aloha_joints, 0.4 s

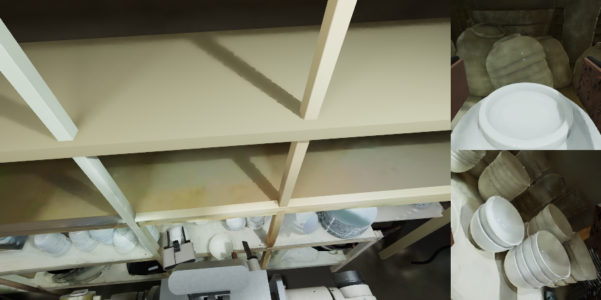R joints -94 65 -109 96 -80 -139, 274 -97 191, 97 17 -19, 25 -57 78, 84. L joints 72 65 -104 -114 -98 79, 406 220 136, 98 20 -6, 20 -98 0, 69. Camera -61 -37 1289, 66 -3 -75, -7 -100 -3
[1.248, 1.141, -1.810, -1.985, -1.704, 1.381, 0.82, -1.636, 1.133, -1.907, 1.680, -1.394, -2.424, 1.00]

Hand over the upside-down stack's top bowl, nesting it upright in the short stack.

[1.246, 1.143, -1.797, -1.989, -1.697, 1.367, 0.80, -1.636, 1.133, -1.907, 1.680, -1.394, -2.424, 1.00]
